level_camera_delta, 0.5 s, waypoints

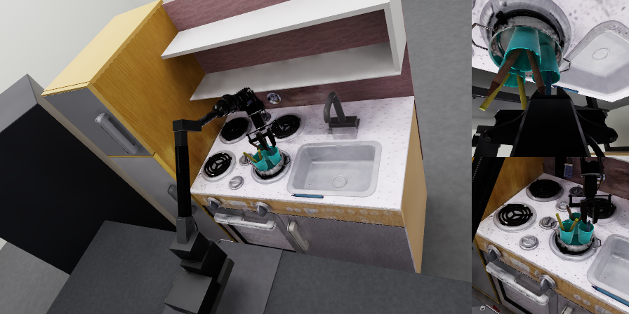R -212 654 714, 9 80 -60, 99 -3 12, 16. Camera 749, -31 64 70, 90 44 0

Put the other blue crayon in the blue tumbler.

R508454500510523499500
